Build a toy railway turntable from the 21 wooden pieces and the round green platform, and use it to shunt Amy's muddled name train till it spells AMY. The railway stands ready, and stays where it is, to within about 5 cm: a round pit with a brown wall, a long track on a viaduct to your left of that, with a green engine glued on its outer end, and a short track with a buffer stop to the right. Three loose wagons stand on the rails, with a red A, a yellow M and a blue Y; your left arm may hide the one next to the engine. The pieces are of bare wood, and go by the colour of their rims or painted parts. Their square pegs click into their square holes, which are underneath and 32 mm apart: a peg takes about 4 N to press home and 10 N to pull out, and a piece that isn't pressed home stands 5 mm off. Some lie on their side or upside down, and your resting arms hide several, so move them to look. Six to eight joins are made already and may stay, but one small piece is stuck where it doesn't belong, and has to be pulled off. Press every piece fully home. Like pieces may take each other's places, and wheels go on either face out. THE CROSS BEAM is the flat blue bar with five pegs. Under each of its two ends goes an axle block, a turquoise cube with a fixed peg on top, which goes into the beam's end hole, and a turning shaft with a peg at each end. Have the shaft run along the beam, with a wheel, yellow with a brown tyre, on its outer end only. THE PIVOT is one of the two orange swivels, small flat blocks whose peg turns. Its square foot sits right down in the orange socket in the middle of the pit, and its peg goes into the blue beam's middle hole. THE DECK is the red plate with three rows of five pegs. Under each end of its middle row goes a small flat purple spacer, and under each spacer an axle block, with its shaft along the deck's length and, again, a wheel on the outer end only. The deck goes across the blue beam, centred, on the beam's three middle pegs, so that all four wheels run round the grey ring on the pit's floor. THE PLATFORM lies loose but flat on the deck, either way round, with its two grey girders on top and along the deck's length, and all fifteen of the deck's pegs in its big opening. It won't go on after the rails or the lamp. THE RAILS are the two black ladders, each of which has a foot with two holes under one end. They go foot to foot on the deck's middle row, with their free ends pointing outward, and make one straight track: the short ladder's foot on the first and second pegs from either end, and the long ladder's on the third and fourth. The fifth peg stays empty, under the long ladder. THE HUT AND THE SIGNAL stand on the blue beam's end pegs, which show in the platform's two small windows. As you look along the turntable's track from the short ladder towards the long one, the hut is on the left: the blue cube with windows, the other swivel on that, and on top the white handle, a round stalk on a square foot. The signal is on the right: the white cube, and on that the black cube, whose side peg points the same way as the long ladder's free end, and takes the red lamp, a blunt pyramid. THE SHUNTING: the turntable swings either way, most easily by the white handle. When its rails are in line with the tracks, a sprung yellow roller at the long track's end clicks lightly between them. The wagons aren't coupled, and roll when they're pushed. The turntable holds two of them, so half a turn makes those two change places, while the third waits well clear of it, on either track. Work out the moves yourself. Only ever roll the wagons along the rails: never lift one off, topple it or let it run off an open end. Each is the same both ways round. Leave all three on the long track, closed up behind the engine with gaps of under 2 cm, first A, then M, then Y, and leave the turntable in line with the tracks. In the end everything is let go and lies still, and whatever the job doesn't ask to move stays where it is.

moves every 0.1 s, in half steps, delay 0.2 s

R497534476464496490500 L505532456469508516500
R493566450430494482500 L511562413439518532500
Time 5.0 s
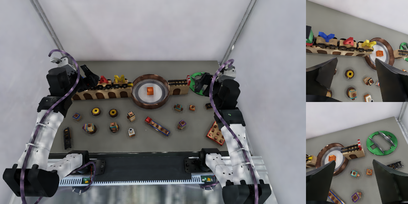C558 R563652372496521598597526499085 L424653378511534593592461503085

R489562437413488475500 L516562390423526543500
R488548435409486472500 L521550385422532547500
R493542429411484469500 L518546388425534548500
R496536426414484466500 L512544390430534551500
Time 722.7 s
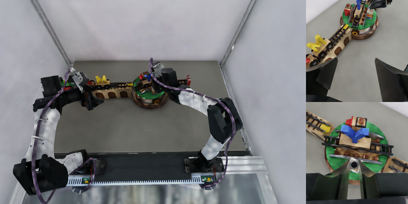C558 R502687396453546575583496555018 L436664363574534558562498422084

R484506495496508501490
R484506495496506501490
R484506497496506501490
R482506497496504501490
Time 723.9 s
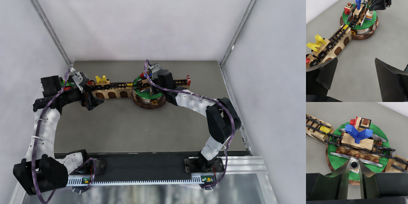C558 R499687396456545577586496551018 L436664363574534558562498422084

R506506500
R511506501
R511506501
R510506499
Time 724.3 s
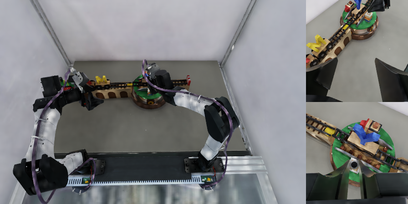C558 R496687395455545577585497552018 L436664363574534558562498422084

R508506498
R506504498
R505504496
R505504496
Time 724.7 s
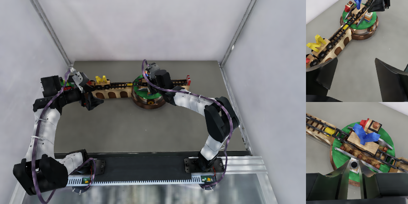C558 R496687395455546577585497552018 L436664363574534558562498422084

R505504496
R503504497
R503504497
R501500497500500500525 L507500550468466504500
R500496500500500500525 L514498600435432506500
R501498497499500498523 L547494636430412503491
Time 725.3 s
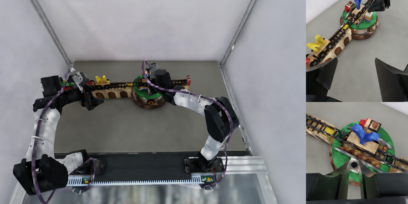C558 R497687395455546576585497552019 L435664364573535559564497423084

R497488505 L563506650432398498491
R504466486506498505500 L575530627448392493486
R513450467508496504500 L584516616470392491492
R533430446506486505500 L597504604489396485491
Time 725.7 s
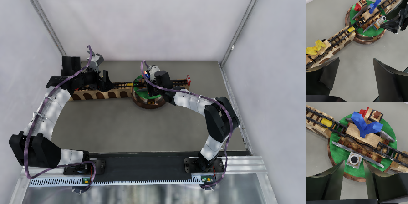C558 R498691393457553573585497552042 L450664383552558563584478450074

R550410430506478506500 L607500601504402480500
R577392432510468512513 L618502589516408476500
R598394432510458512513 L625502580523416472500
R607402433512452513531 L625500566527428471500
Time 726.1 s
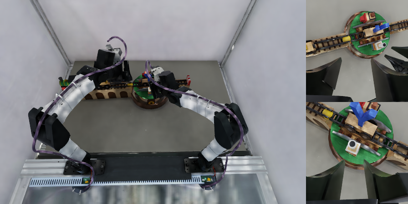C558 R507683384455555570584499555044 L470668395529562573595471487065

R600408431517448516522 L624500554528438470500
R591422422526446517525 L588504548525456478500
R586432413532446522510 L562510544519470486500
R570458422533460517507 L523502535514480491500
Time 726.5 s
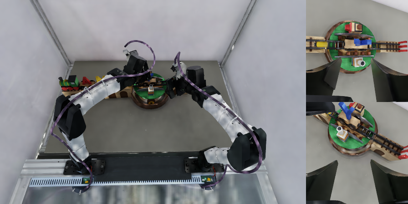C558 R530669377445549567578502563077 L492674400516555582592463507065

R552476440531474511500 L505492524511486496500
R513486462525478507500 L493484517510488497500
R490490480520478504500 L494480514510490499500
R482482495520480502500 L493482513510492499500
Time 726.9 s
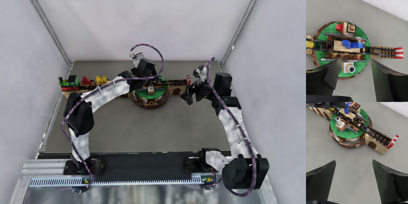C558 R544667368438540567574503567083 L496677403513554583591461511065

R483482499519484500500 L493482513508492500500
R486482502519486500500 L495484512508494500500
R487482504518488498500 L493484513508494500500
R489480505516490499500 L495486510508494500500
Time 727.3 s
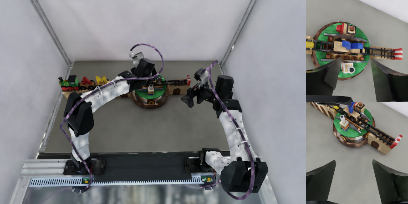C558 R543667366435539565572503570083 L496676403513553584591460512065

R492478507516494499500 L496490508506496498500
R498482507513496500500 L497494505
R499488504508498500500
R499496503
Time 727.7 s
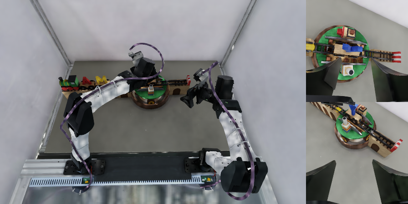C558 R542665367432535565569499572083 L495675404511550586590459512065

hold
L499502496
R503504501 L499502496
R503504501 L499502496
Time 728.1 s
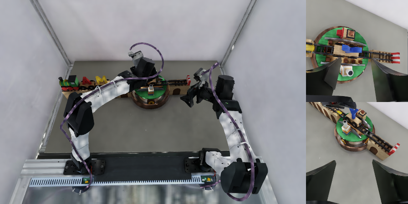C558 R542664367432534565568497573083 L495674405511549586590459512065

R503504501 L499502496
R503504501 L499502496
R503504501 L499502496
R503504501 L499502496
L499502498
L499502496
L499504496
L499504498
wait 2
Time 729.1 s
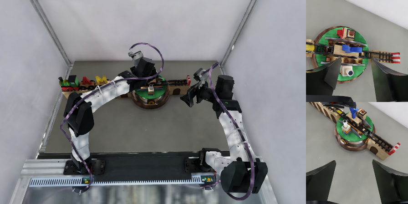C558 R542665367432534565568498573083 L495675404511550586590459512065

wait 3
L504512513
L511522530503502497500
L511522528
L515534535
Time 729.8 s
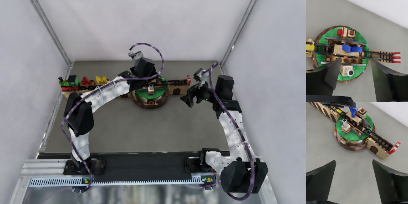C558 R542665367432535565569498573083 L496675404511550586590459512065

L512548538
L509552537
L508554533497500505500
L507546529
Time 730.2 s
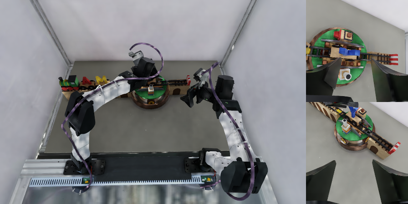C558 R542665367432535565569498573083 L497677408512548587589456512065

L506538527
L507530529
L506520527
L506520527503502501490
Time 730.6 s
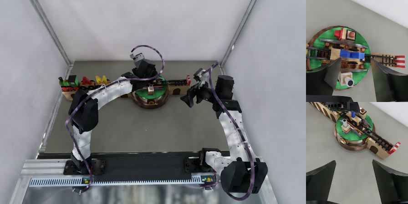C558 R542665367432535565569498573083 L497682409511551586590458513065

L506522525503502503490
L506522525503502503493
L507520523
L506516519
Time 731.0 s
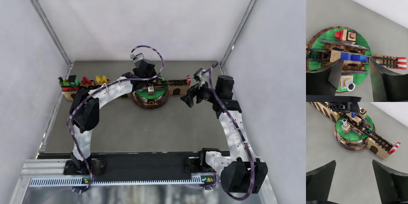C558 R542665367432535565569498573083 L497684411511550586590458513055

L505514517
L505512517
L505514517
L505512515
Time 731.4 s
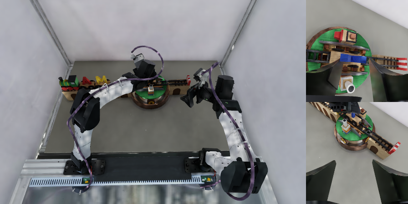C558 R542665367432535565569498573083 L497684411511550586590458513055

L504504511
L504492507
L504484505
L503486503
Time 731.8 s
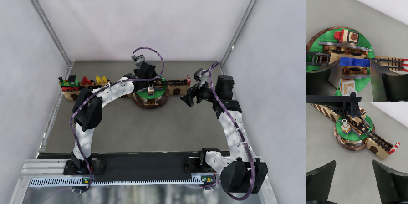C558 R542665367432534565569498573083 L497688413511551585591460513055

L500494500
hold
hold
hold
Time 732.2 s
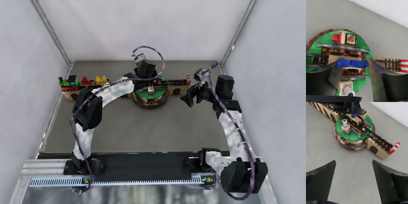C558 R542665367432534565569498573083 L497686414511549586590459512055

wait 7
L492498500
L486496502502500499500
L471496501
L461496497
L448492493502504499500
L437490492
L426490492
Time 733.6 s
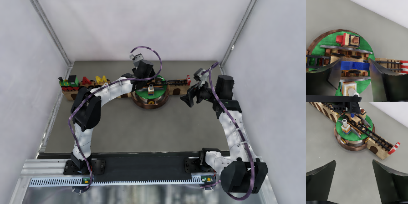C558 R542665367432534565569498573083 L493687414511550586590458512055

L420492491
L417494490503506501500
L417494490503506503500
L415496491503506503500
